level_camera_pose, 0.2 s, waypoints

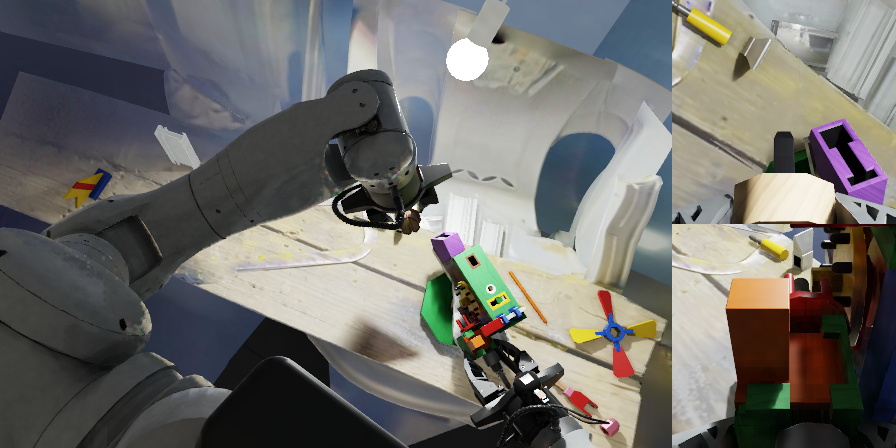R 223 894 103, -41 51 76, 88 0 48, 36. L 104 786 289, 27 96 -4, 93 -25 26, 36. Camera 972, 0 94 33, 100 0 0
R556723276459551576588500548036 L526696322527596496593475526036

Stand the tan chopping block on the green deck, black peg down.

R557723276456551574586500551000 L534687320533592478589478539000
